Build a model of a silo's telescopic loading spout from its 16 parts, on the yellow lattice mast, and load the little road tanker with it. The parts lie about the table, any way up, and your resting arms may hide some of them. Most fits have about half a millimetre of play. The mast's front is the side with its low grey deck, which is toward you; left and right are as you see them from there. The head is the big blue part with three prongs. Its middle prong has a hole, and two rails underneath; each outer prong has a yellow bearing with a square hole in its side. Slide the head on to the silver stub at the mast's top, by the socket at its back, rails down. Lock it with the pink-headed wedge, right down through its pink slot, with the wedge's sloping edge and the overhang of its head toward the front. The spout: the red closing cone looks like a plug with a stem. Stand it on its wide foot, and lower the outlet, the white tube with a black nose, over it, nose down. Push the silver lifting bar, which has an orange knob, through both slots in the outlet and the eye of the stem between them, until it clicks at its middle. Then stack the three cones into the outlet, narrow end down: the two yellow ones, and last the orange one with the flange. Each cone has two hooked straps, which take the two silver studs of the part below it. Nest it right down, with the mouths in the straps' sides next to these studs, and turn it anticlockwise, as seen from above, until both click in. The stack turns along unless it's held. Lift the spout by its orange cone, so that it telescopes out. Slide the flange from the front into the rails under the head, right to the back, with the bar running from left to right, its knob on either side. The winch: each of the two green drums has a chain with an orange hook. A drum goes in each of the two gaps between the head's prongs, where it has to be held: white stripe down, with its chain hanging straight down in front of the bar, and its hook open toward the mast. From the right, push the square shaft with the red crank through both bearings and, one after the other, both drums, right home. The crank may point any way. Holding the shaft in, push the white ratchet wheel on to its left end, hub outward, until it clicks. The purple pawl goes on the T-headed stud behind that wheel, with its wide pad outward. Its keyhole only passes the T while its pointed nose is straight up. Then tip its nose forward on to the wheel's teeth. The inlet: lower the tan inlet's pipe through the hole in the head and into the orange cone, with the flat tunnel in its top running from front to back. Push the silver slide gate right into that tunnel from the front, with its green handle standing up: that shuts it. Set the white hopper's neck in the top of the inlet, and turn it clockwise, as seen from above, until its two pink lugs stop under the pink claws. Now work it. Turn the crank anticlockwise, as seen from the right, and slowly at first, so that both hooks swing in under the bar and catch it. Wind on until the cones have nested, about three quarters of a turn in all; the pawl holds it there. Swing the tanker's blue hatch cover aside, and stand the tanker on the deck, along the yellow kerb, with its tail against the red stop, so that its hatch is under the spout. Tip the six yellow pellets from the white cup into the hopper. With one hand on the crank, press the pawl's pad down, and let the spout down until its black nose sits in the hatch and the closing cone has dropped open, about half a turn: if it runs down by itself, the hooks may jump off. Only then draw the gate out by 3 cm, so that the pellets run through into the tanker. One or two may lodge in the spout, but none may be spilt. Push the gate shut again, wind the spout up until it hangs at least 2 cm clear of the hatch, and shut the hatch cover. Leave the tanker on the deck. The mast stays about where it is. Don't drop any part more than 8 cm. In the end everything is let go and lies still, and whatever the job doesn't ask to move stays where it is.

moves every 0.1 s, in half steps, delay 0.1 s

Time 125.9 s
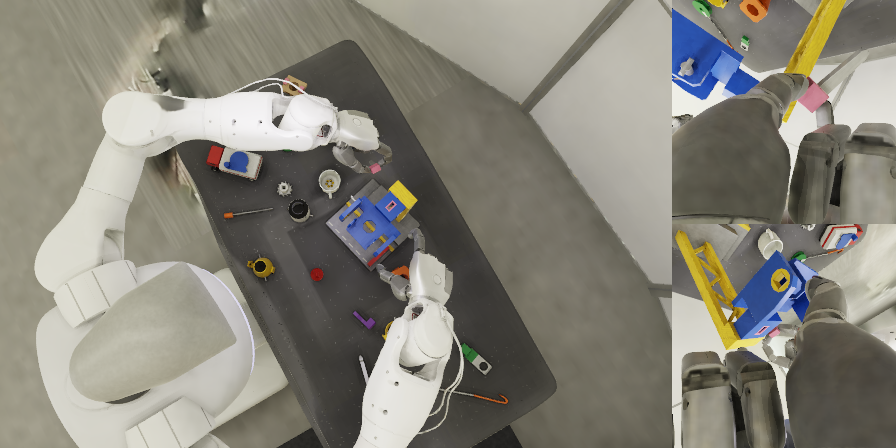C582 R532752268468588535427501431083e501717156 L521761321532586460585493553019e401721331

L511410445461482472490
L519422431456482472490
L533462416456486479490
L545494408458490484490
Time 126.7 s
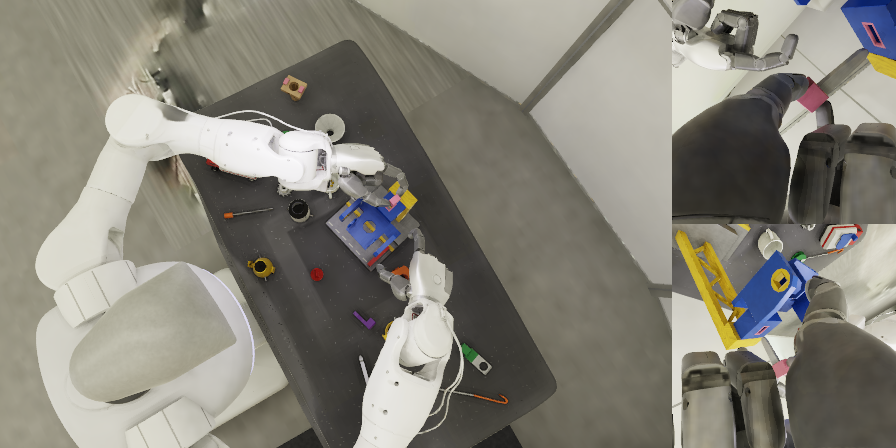C582 R532752268468588535427501431083e501717156 L529744299559550436573501568019e401727331

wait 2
L498506499500496496490
L495512497500494493490
L497516498
L500516500
L500516500
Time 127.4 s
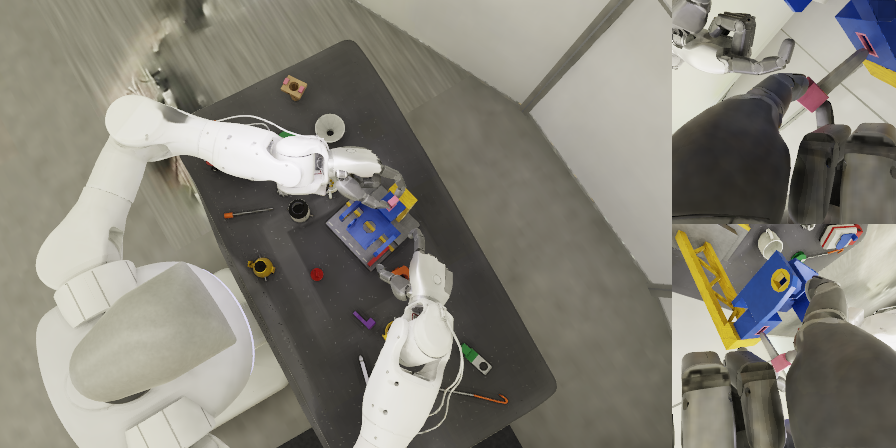C582 R532752268468588535427501431083e501717156 L528746298562548438571499570019e400728331

L500518500
L502518501
L502516501
L500510500
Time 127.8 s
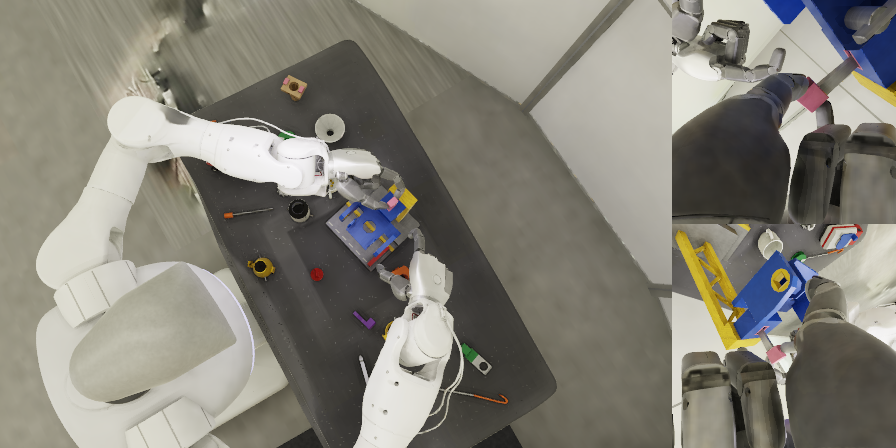C582 R532752268468588535427501431083e501717156 L529749298562548438571499570019e400729331

L500508500
L502512501
L502512501
L500510500
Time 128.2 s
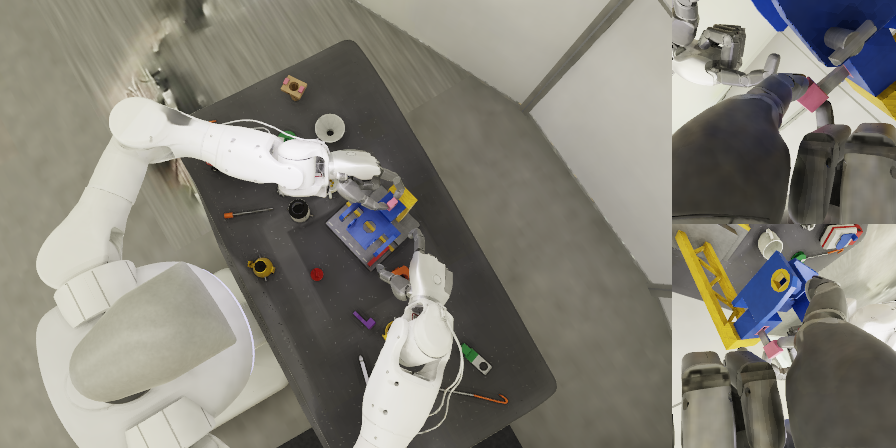C582 R532752268468588535427501431083e501717156 L529752298562548438571499570019e400730331

L500508500
L500508500
L500508500
L502508501
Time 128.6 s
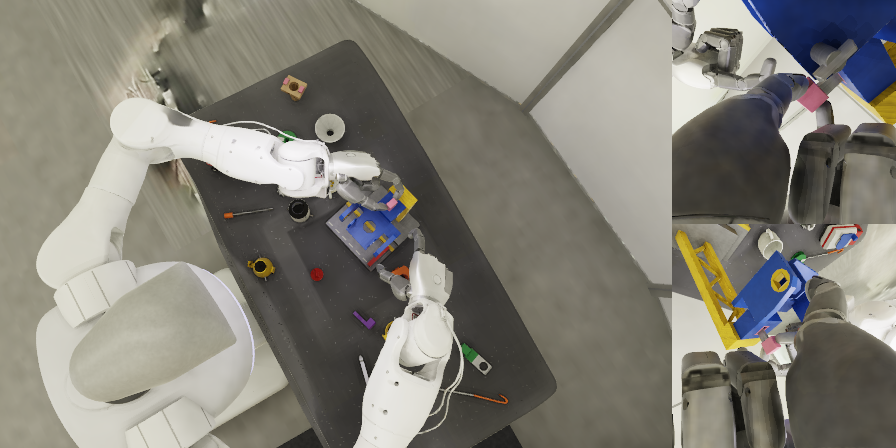C582 R532752268468588535427501431083e501717156 L529753298562548438571499570019e400731331

L502510501
L500510500
L500508500
L500506500
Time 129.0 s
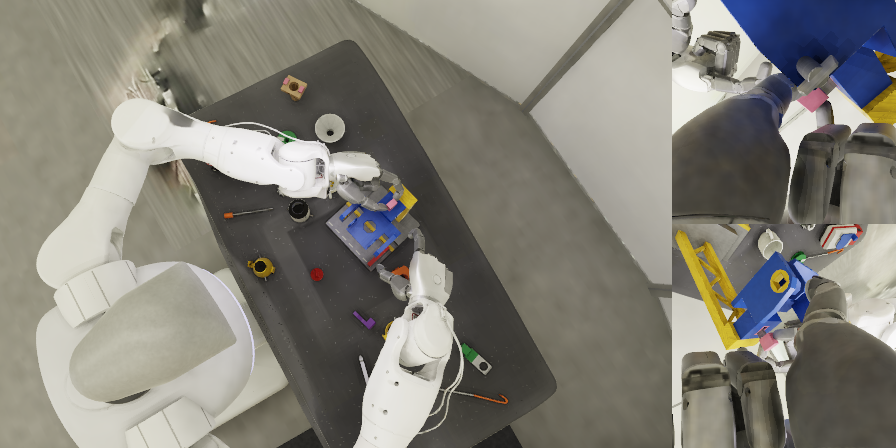C582 R532752268468588535427501431083e501717156 L529755299562548438571499570019e400731331

L500508500
L500510500
L500510500
L500512500
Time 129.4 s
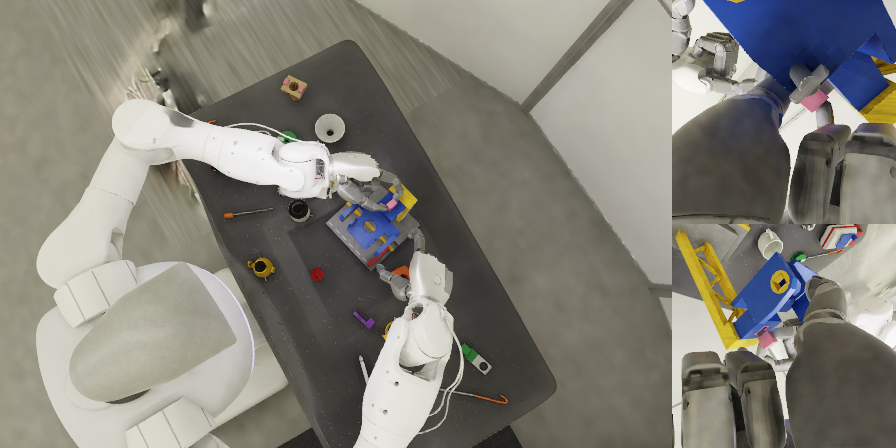C582 R532752268468588535427501431083e501717156 L529755299562547438571499570019e400732330

L500500500
L500500500500500500490
hold
hold
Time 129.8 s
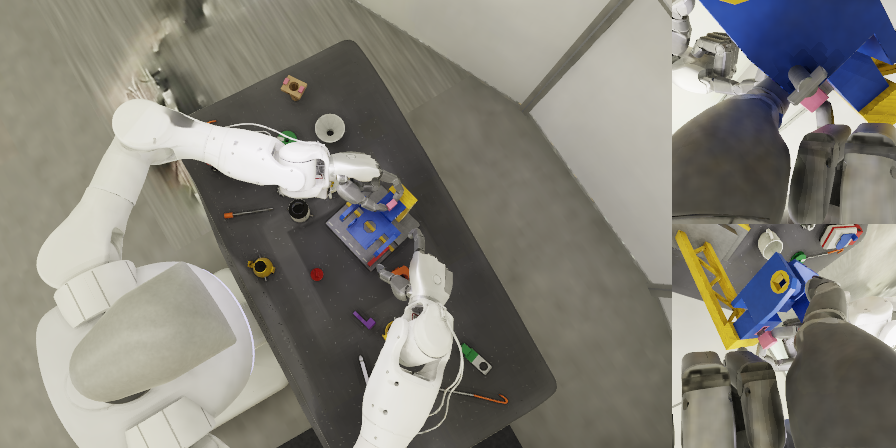C582 R532752268468588535427501431083e501717156 L529755299562547438572498570019e401732330

hold
hold
L500506500
L500508500
L500510500
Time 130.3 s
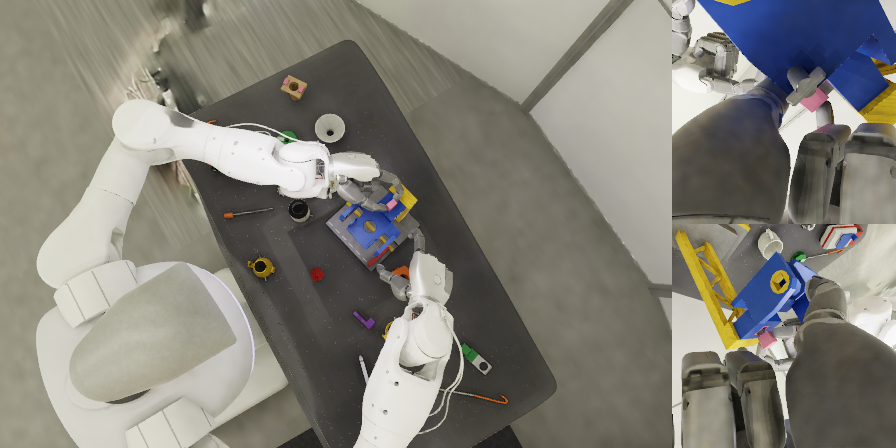C582 R532752268468588535427501431083e501717156 L529755299562547437572498570019e400732330

L500500500
L500500500500500500490
hold
hold
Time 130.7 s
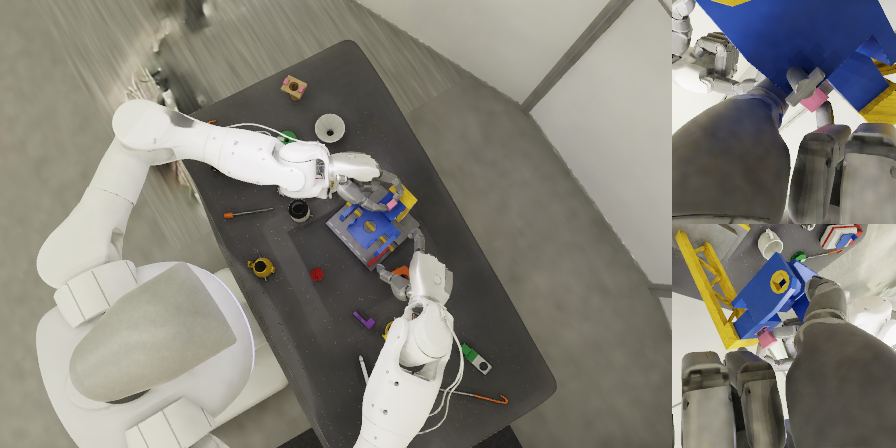C582 R532752268468588535427501431083e501717156 L529755299562547437572498570019e400732330

hold
hold
L500502500500500500523
L500502500500500500523
L500502500500500500518
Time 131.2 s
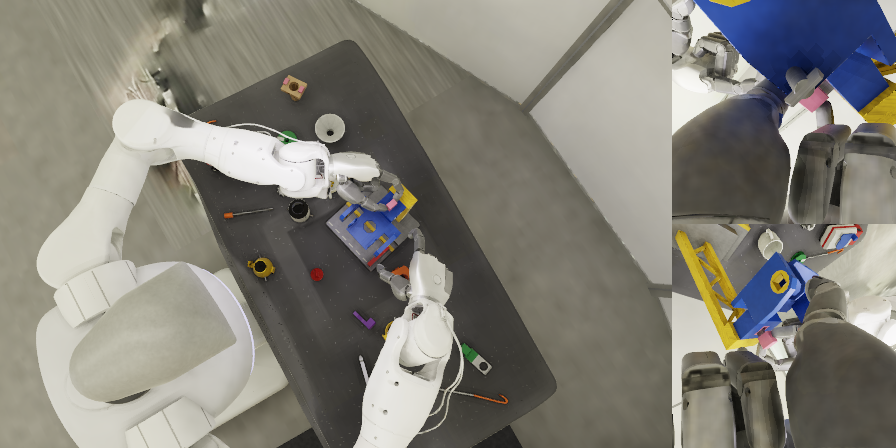C582 R532752268468588535427501431083e501717156 L529756299562546437572498570026e400732330

hold
hold
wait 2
L493496507
L487490513
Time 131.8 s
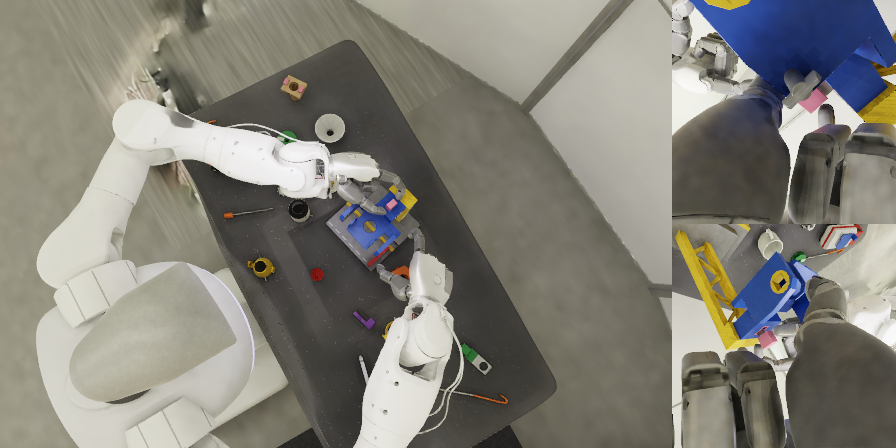C582 R532752268468588535427501431083e501717156 L529756299562546437572498570036e400732331

L486488515
L487490513
L488492511
L491492511
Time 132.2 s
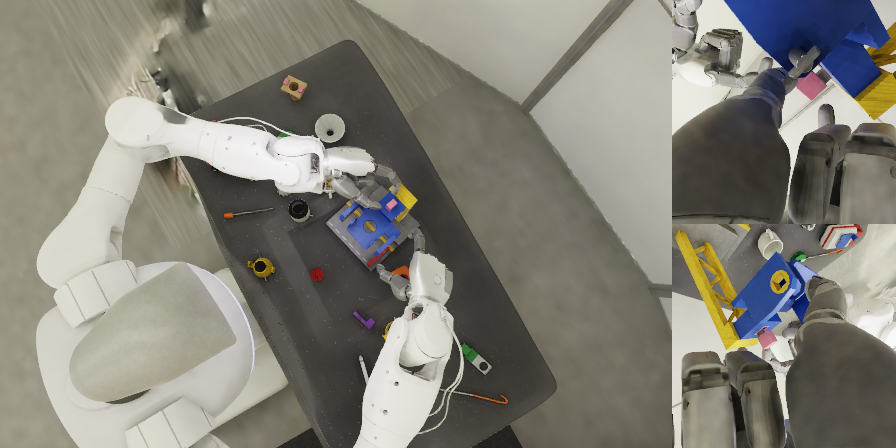C582 R532752268468588535427501431083e501717156 L526754301562547437572498570036e397731332

L492492509
L493492507
L493494507
L493494507
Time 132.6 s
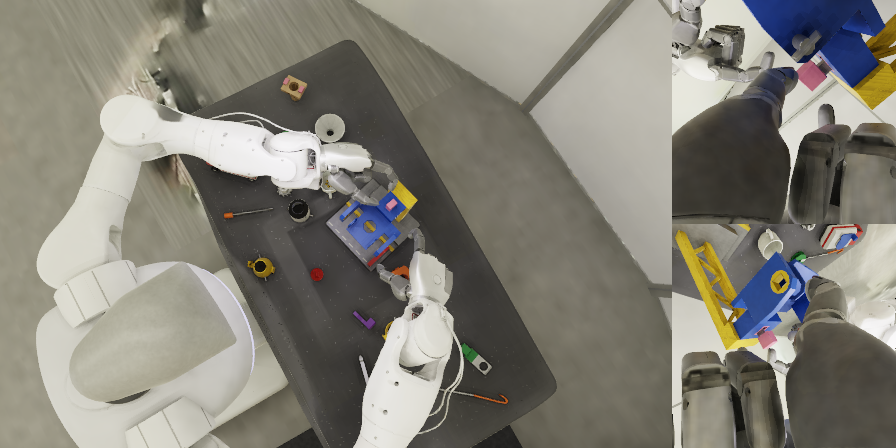C582 R532752268468588535427501431083e501717156 L524753303562547437572498570036e395731332

L493494507
L494494506
L495494504
L495496504
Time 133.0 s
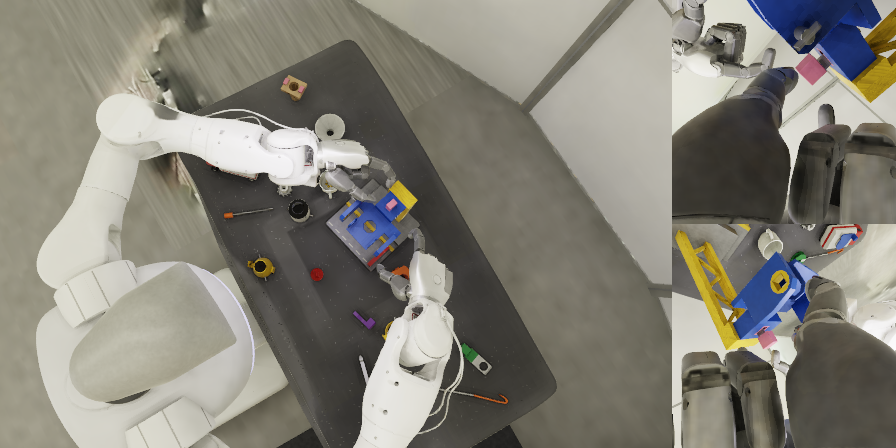C582 R532752268468588535427501431083e501717156 L523752305562547437572498570036e393730333

L494496506
L494496506
L495494504
L495496504
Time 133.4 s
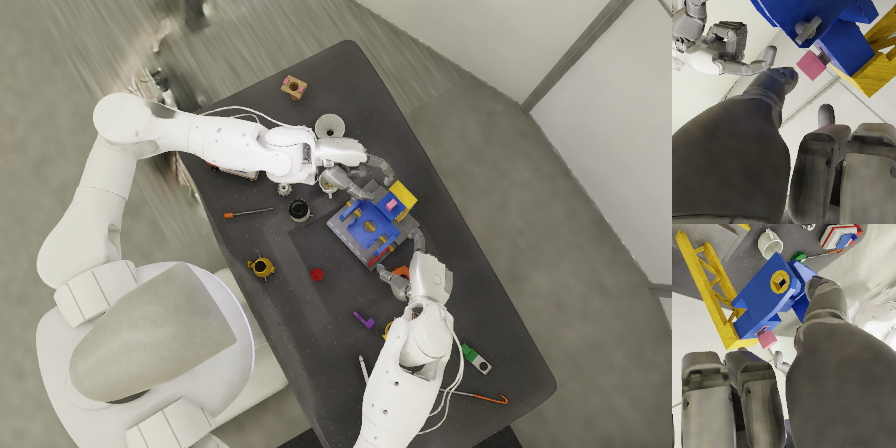C582 R532752268468588535427501431083e501717156 L522751306562547437572498570036e392730333

L495496504
L495496504
L495494504
L495496504
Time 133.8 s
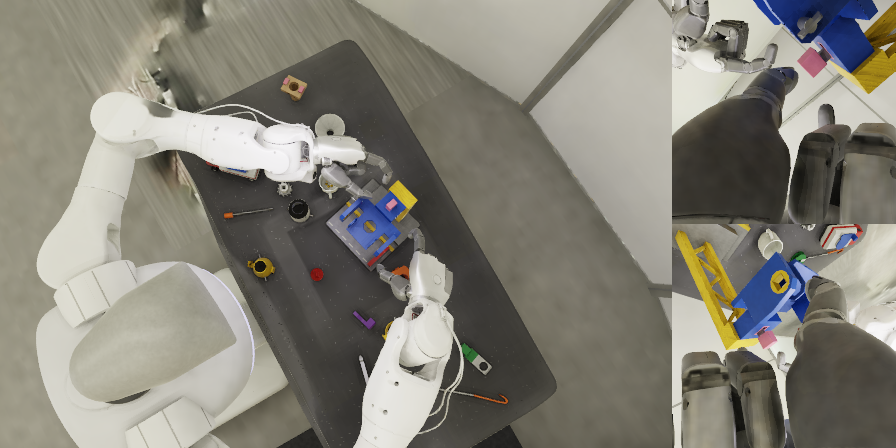C582 R532752268468588535427501431083e501717156 L521750307562547437572498570036e391729333

L498496503
hold
hold
hold
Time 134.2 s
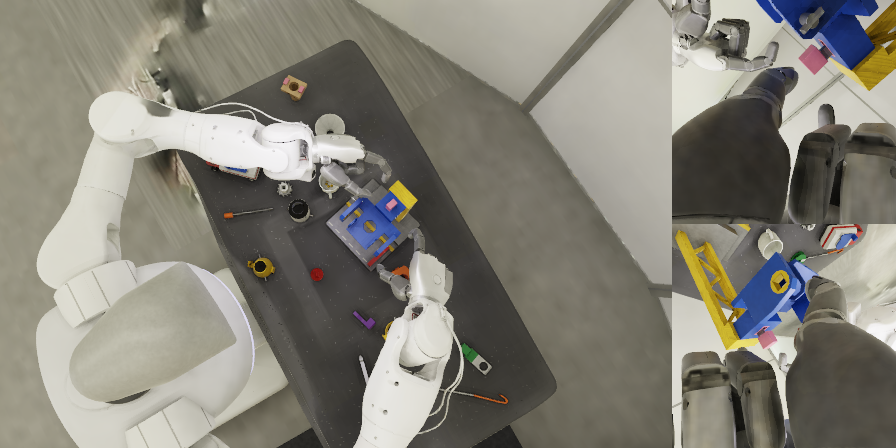C582 R532752268468588535427501431083e501717156 L520750307562547437572498570036e390729333

hold
L459514512516510513513
L421530523529522526513
L417548525531520522516
L425564516530518517511
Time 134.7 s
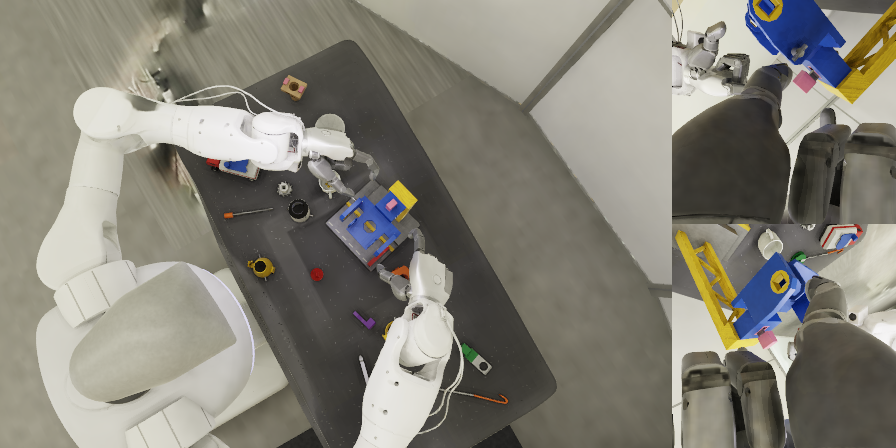C582 R532752268468588535427501431083e501717156 L510754309550561439579497562050e384726334

L430576509526518515513
L435578505525518514509
L438584503525516514511
L440584504525514514508
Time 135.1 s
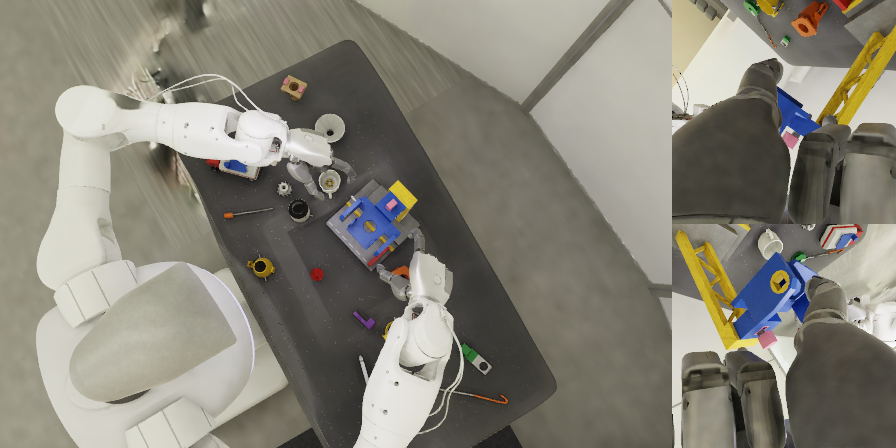C582 R532752268468588535427501431083e501717156 L496770311535578447587495550066e375725335

L440584501525514514508
L441584500524516511506
L441586500525516514500
L443586499525514514500
